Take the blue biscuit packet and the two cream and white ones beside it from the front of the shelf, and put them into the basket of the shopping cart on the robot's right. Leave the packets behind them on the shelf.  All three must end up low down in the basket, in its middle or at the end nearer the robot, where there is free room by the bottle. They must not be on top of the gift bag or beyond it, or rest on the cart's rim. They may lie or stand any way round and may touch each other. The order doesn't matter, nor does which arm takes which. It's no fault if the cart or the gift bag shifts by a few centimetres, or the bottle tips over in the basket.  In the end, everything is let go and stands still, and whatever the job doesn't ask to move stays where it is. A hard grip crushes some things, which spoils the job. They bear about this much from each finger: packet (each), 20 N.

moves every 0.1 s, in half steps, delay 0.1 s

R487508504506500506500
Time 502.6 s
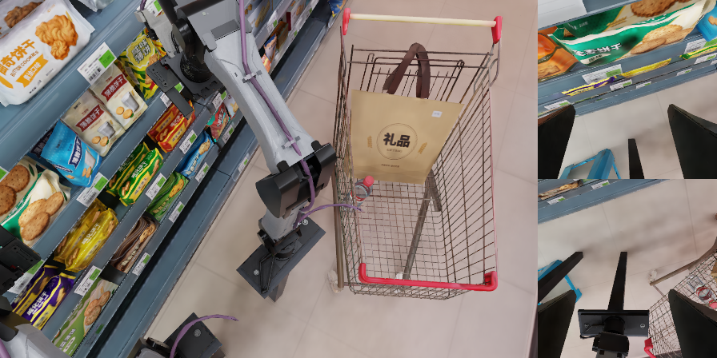C564 R466644358466588533570500572087 L388648279442559556570500572087

R476516510510502510500
R468526510519504521500
R460526506528504531500
R460524500530506535500
R463526497530506535500
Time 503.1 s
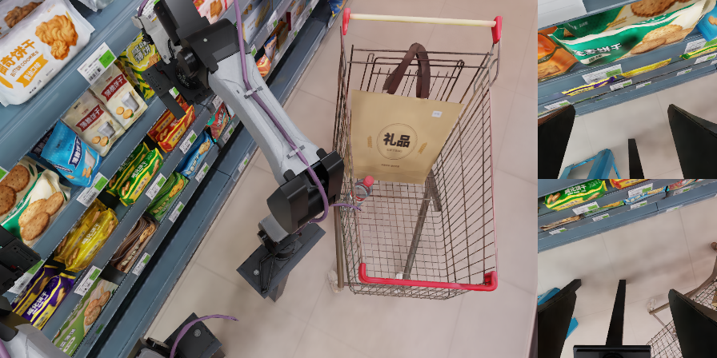C564 R457650364452574547570499572087 L388648279442559556570500572087

R463530500527506535500
R463536503526508534500
R465534504527508532500
R463536506527508532500
R465534507529510534500
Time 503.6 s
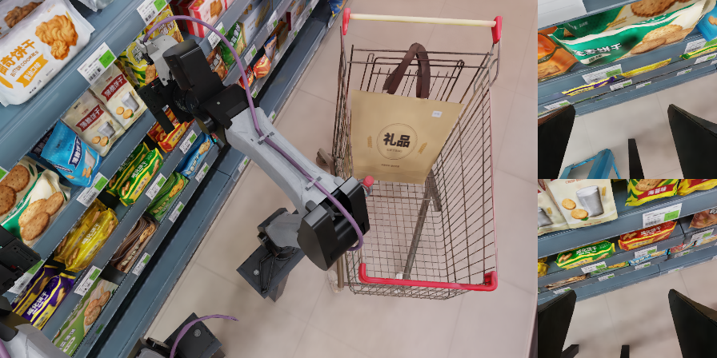C564 R446657367436544563570500571087 L388648279442559556570500572087

R465536507527510532500
R465536507528510531500
R465534510528510531500
R462534510527510527500
R463544512520510520500
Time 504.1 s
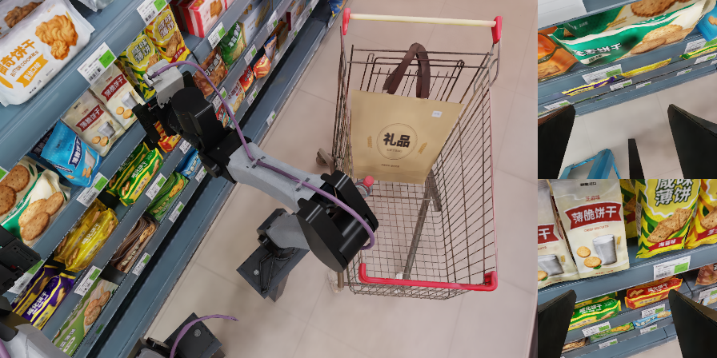C564 R435660370431505572572500570087 L388648279442559556570500572087

R472544509513510513500
R477534509509510506500
R480520506507508504500
R482512504506506503500
R484512504504506501500
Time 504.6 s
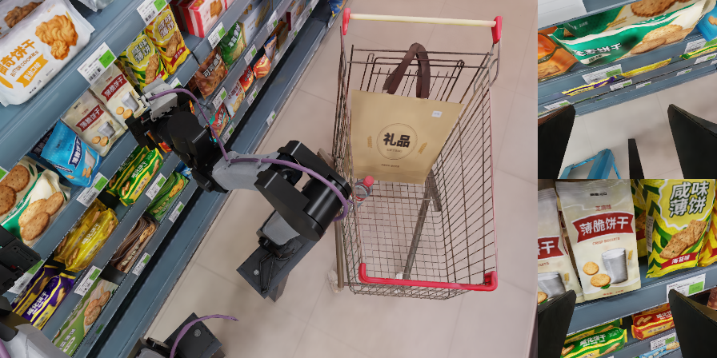C564 R428665371433493574574501568087 L388648279442559556570500572087

R486510503504504501500
R486506503504504501500
R484504502506504503500
R484500502506504503500
R489500503
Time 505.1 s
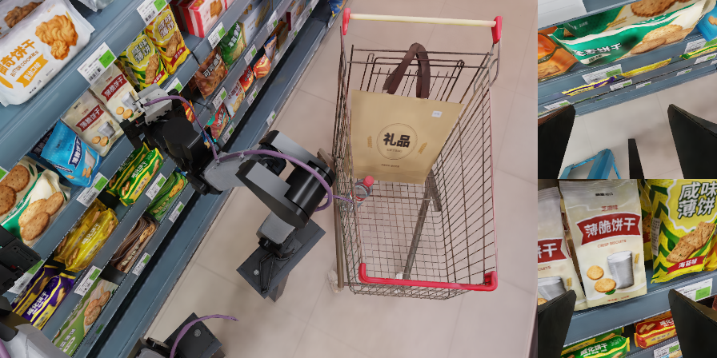C564 R425667371434489574574501567087 L388648279442559556570500572087

R494496503
R497490503
R496488501
R496488501
R496488501
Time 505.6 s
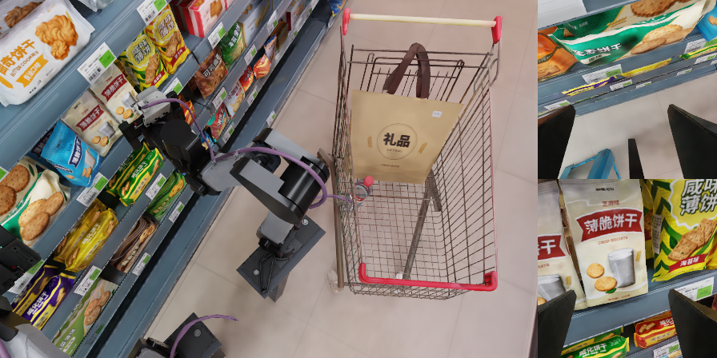C564 R425668371434490575575500566087 L388648279442559556570500572087

R496488501
R497490503
R497490503
R499494501
R500496500
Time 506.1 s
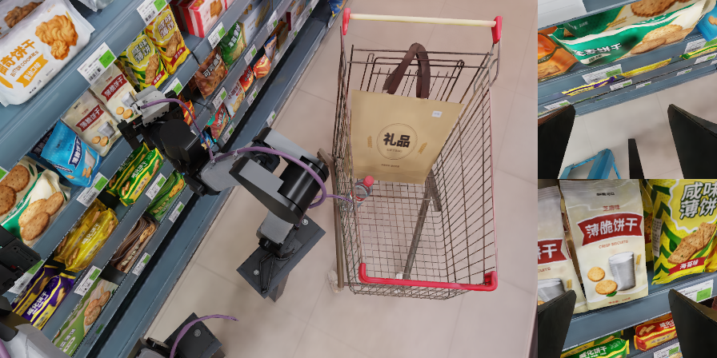C564 R424667372435488575575500566087 L388648279442559556570500572087

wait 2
R475490514
R451484530
R458490526
R465504521
R468508521
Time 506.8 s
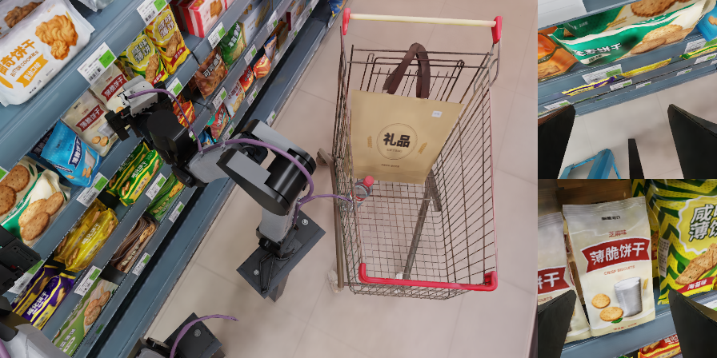C564 R418664376435487575575501566087 L388648279442559556570500572087

R462510524
R463512526
R478512523
R492512523
R496512518497492497500
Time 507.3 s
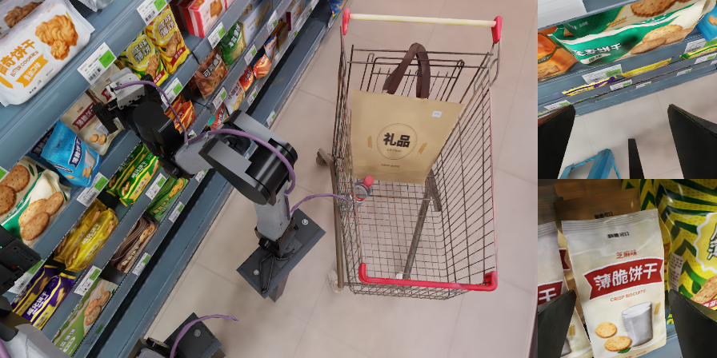C564 R411664380435487575576501565087 L388648279442559556570500572087

R494510520497484497500
R489512520497474497500
R483512517497468497500
R483514509496472499500
R483514503496474499500
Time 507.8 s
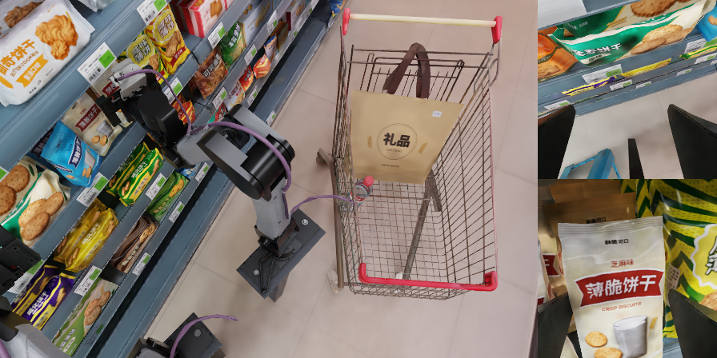C564 R410664385428487568569499572087 L388648279442559556570500572087

R483514503496476499500
R483512506496476499500
R487512504496480499500
R487512501494484500500
R487512501494486500500
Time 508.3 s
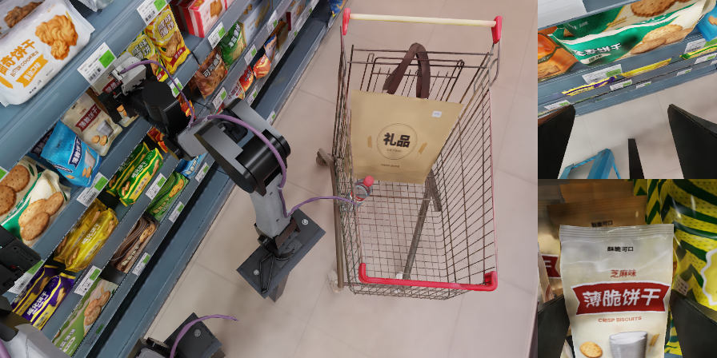C564 R407664387421486560561499579087 L388648279442559556570500572087

R492512503494490500495
R497512503496494499495
R501512501496494499490
R500512500496496499490
R500512500494496500490
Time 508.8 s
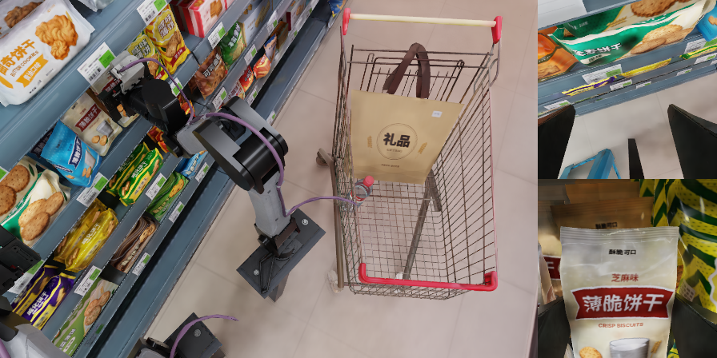C564 R406664387420486558559499581080 L388648279442559556570500572087

R501510501494496500490
R500512500496496499490
R500510500496498499490
R500510500496498499495
R500510500496500499495
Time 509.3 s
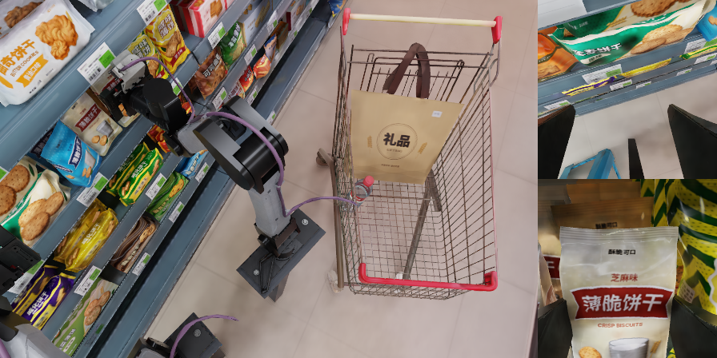C564 R406664387419486557558500582076 L388648279442559556570500572087

R500510500496500499495
R500510500496500499505
R500510500
R500510497
R500508497
R500508497
R500508497
R501508499
R501508499
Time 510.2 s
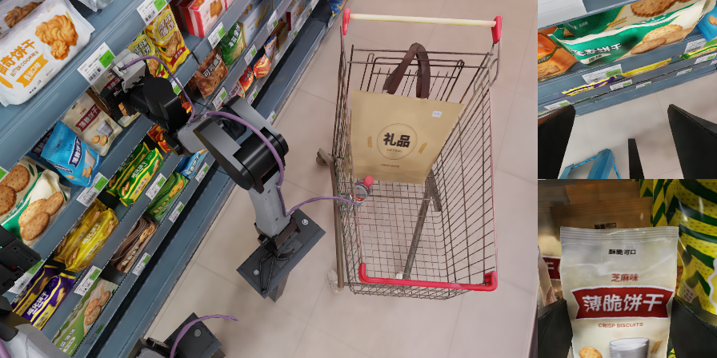C564 R406664387419487557557501582076 L388648279442559556570500572087

R501506499
R501506499
R501506499
R500506500
R501506499
R501506499
R500506500
R501506499
R501506499
R500506500
R500506500
R500506500
R500504500
R500504500
R500504500
R500504500
R500504500
R501504501
R507492496
R513480493
R535468479
R556458469
R575456464
R583452467510502504500
R585452468510502504500
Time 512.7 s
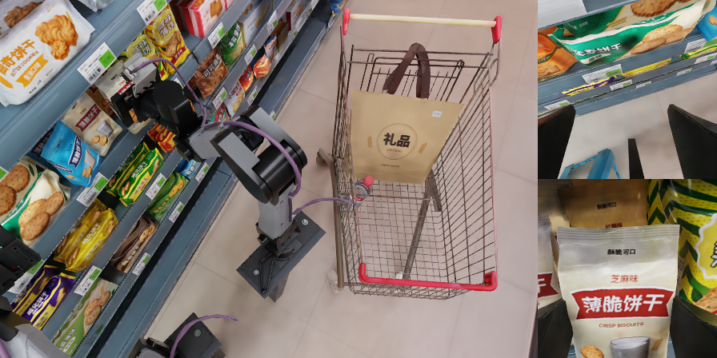C564 R417665381419493558558504582076 L388648279442559556570500572087

R585450471510508501500
R583436475514512503500
R582404480523514508500
R586396490524520507500
R590408497521524504500
